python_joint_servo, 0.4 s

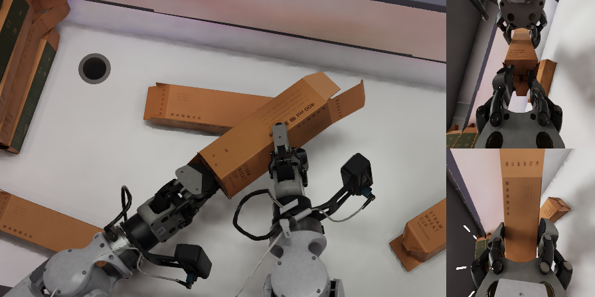R joints -99 -100 74 -117 -32 30 13, 454 -66 197, 91 23 -35, -27 -31 -91, 67. L joints 99 -64 -59 -109 143 7 9, 368 36 191, 76 -65 -2, -28 -30 -91, 25. Camera 205 -19 1293, 19 4 -98, 19 -98 0
right.servo_j([-1.729, -1.740, 1.293, -2.049, -0.556, 0.521, 0.232])
right.gripper.move(0.067)
left.servo_j([1.722, -1.117, -1.033, -1.908, 2.502, 0.125, 0.154])
left.gripper.move(0.025)

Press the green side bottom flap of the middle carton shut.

right.servo_j([-1.729, -1.740, 1.290, -2.049, -0.556, 0.521, 0.235])
right.gripper.move(0.063)
left.servo_j([1.802, -0.981, -1.121, -1.907, 2.396, 0.200, 0.284])
left.gripper.move(0.000)
